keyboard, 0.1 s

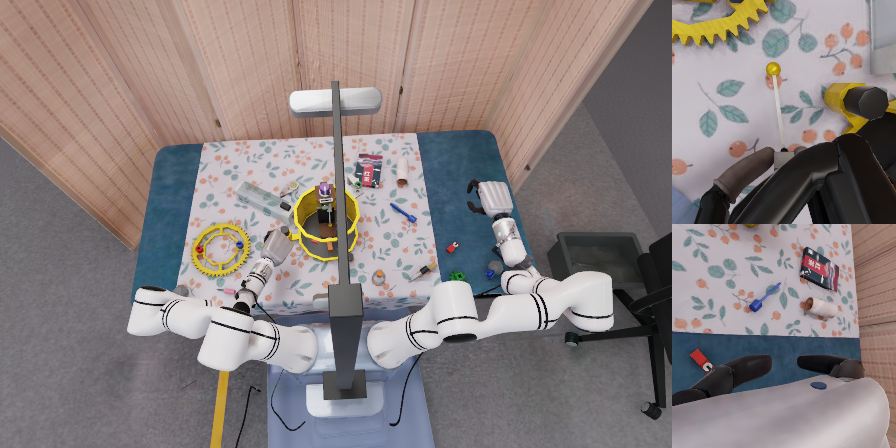R 388 983 620, -49 75 44, 0 -51 86, 22, tips -7 99 117, -22 118 147, -26 82 95, -39 82 75, -57 86 66. L -213 1147 522, -5 98 19, 59 -12 80, 14, tips 13 96 110, 38 118 138, 39 81 90, 54 82 79, 65 87 60. Camera 1245, -1 88 48, 100 2 0

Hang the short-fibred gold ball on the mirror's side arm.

R> z6 L> a1 r10 w7 k1 q2 l3 x9
